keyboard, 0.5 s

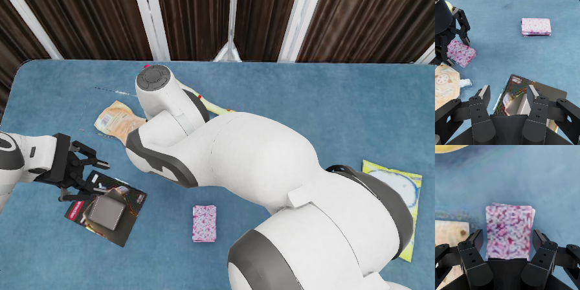R -121 862 349, 0 100 0, 89 0 -46, 68. L -272 741 202, 60 80 0, 0 0 -100, 52. Camera 874, 1 93 36, 100 -1 0

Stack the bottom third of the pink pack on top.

R> d1 r5 s1 x51
